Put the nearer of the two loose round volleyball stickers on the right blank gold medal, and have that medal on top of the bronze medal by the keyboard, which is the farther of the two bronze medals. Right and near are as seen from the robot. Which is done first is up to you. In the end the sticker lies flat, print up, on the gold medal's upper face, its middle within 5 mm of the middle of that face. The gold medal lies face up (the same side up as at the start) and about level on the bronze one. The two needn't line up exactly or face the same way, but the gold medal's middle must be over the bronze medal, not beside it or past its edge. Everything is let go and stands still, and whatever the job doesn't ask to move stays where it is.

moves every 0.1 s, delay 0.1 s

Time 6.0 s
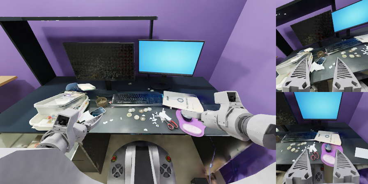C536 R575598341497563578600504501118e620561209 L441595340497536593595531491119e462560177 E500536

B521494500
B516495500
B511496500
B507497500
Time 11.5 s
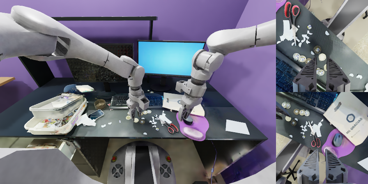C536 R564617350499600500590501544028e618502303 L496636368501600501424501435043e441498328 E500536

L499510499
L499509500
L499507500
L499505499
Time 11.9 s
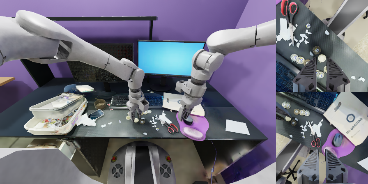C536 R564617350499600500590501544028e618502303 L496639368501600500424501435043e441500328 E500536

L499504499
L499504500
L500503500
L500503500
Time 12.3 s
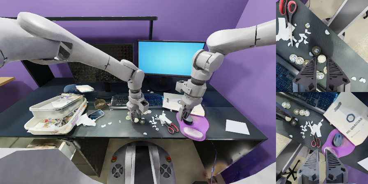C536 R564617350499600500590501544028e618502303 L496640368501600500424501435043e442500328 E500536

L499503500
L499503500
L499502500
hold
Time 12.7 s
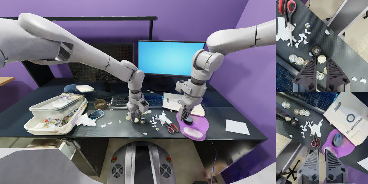C536 R564617350499600500590501544028e618502303 L496640368501600500424501435043e442501328 E500536

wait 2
L500501500500501500484
L500501500500501500484
L500501500500500500491
L500501499500500500494
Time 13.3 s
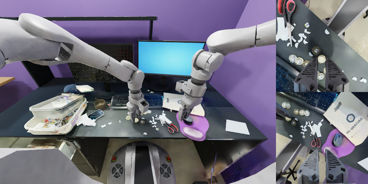C536 R564617350499600500590501544028e618502303 L496641368501600500423501436034e442501328 E500536

L500501499500500500494
L500501500500500500494
L500501500500500500504
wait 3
L500496500500495500508
L500492500500491500500
L502484502500484500500
L503478506500479500500
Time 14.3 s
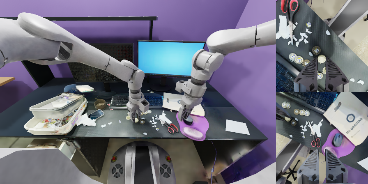C536 R564617350499600500590501544028e618502303 L496638368501600500432501427034e442500328 E500536

L505482512500477500500
L507488516500477500500
L509495518500477501500
L510499518500477501500
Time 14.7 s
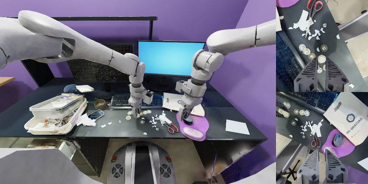C536 R564617350499600500590501544028e618502303 L499633375501600501462501407034e446501328 E500536

L511503517499477500500
L511506517499477500500e520520503
L509507513500481500500
L506509506499485500500
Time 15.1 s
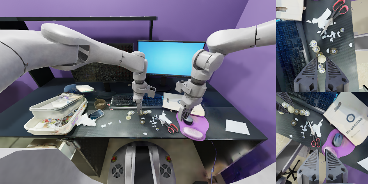C536 R564617350499600500590501544028e618502303 L502634382500600501487501401034e452505329 E500536

L505507503499490500500
L504506501499493500500
L503505499499496500500
L502505498
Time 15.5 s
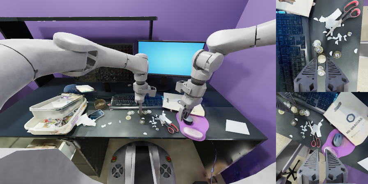C536 R564617350499600500590501544028e618502303 L503637383500600501498501400034e456509329 E500536

L502502498
L501500498
hold
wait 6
L501503501
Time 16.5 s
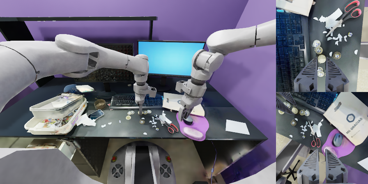C536 R564617350499600500590501544028e618502303 L503637383500600500498500400034e457510329 E500536

L501506502
L502507501
L501506501
L500504501501501500514
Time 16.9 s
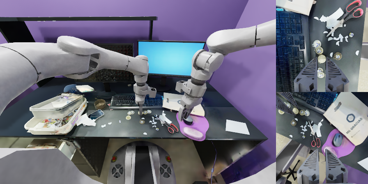C536 R564617350499600500590501544028e618502303 L504639383501600500499500400036e457511329 E500536

L500502500501501500506
hold
hold
hold
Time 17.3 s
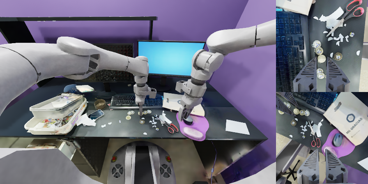C536 R564617350499600500590501544028e618502303 L504639383501600501498501400040e457511329 E500536

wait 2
L499487501500498500500
L498473501500496500500
R492502500 L482459498500492500500
R485503500 L466452496500490500500
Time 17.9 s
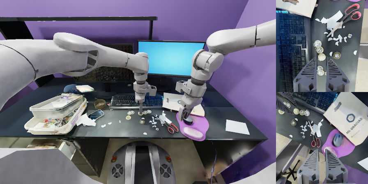C536 R563617350499600499590501544028e616502305 L502631382501600500503500400040e451506329 E500536

R473506500 L447460498500489500500
R465508501 L438471498501488500500
R462510501 L433481496501488500500
R462512500 L432485494500488500500
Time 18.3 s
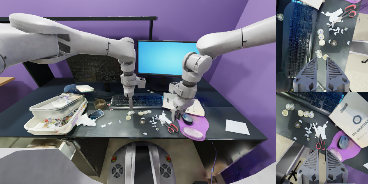C536 R550621350499600499590501544028e609502311 L477619380500600501520501402040e430497325 E500536

R463514501 L431489493500488500500
R464515501 L430491493500488500500
R466519500 L442493494500490500500
R467522500 L454495495500492500500
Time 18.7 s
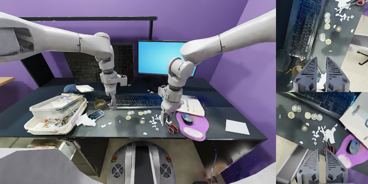C536 R538626350499600500590501544028e602504317 L454616378500600501533501406040e415495319 E500536

R475522499 L469497496500495500500
R483520499 L478497497500497499500
R491515500 L490498498
R495511502 L497499499
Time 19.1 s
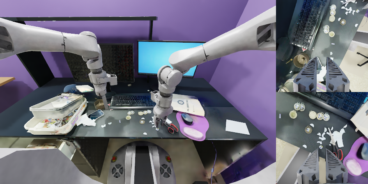C536 R531634349499600499590501544028e596508322 L445615377500600501538501408040e409494314 E500536

R497505503
R497501503e497496501
R498500503e497495501
R499499504
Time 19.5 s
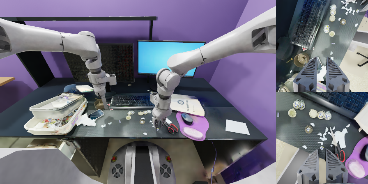C536 R530636349499600499590501544028e595509322 L445615377501600501538501408040e408494314 E500536

R499498503
R499499503
R500499503
R500499502
hold
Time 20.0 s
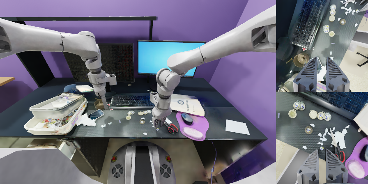C536 R530635350499600499590501544028e595509322 L445615376501600501538501407040e408493314 E500536

hold
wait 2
R500504500
R500507500
R500510499
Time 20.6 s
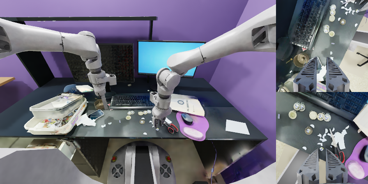C536 R530636350499600500590501544028e594509322 L445615376501600501538501407040e408493314 E500536

R499511499
R499510498
R500509498
R500507498
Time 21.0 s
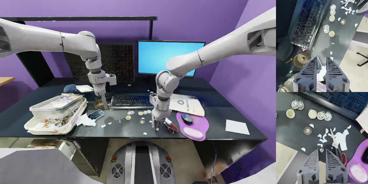C536 R530640350499600500590501544028e594511323 L445615376501600501538501407040e408493314 E500536

R500505498
R500504498
R501504499
R501504499
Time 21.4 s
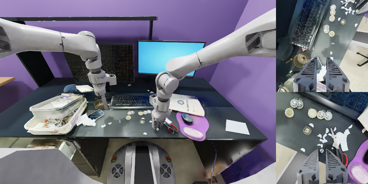C536 R530640350499600500590501544028e594512323 L445615376501600501538501407040e408493314 E500536

R500503498
R500503498
R500503498
R500502499e497497501
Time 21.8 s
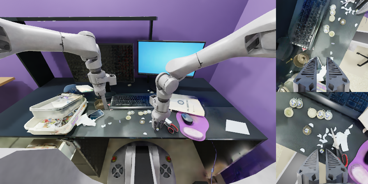C536 R530641350499600500590501544028e593512323 L445615376501600501538501407040e408493314 E500536

R500502499e497496501
hold
hold
R501501499500501500483
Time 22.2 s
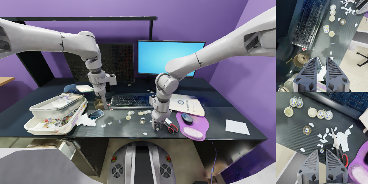C536 R530641350499600500590501544024e593511323 L445615376501600501538501407040e408493314 E500536

R501501499500501500483
R501501499500500499491
R501501499500500499494
R501501499500500499494
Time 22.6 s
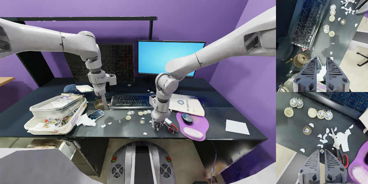C536 R529641350499600500590501544018e593511323 L445615376501600501538501407040e408493314 E500536

R501501499500500500494
R501501499500500500504
R501501499
R501501499
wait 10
R501493499500495500508
R501485499500491500500
R494476507499483500500
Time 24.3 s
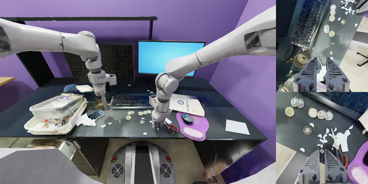C536 R530638351499600500585501552018e591509324 L445615376501600501538501407040e408493314 E500536

R486471515500478500500
R480478523500476500500
R477487527500476500500e468513512
R476496526499477499500e464520512
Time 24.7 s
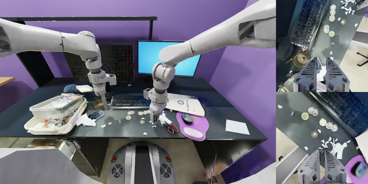C536 R522630362499600501563500577018e581509327 L445615376501600501538501407040e408493314 E500536

R477503522498477499500
R475505522498477499500
R474506522498477499500
R472507523498477500500e461500503
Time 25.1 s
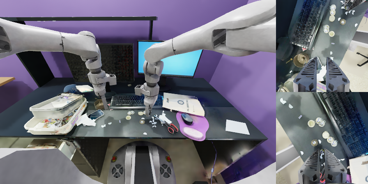C536 R514632373500600500535500594018e568514329 L445615376501600501538501407040e408493314 E500536

R471509524499477500500e463502501
R473506523500480501500
R478508516500484501500
R488510509500489500500
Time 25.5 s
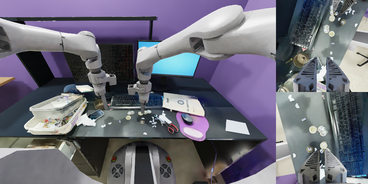C536 R506635382500600500510500599018e558516330 L445615376501600501538501407040e408493314 E500536

R492510503500493500500
R496508500499497500500
R498506499
R499504499
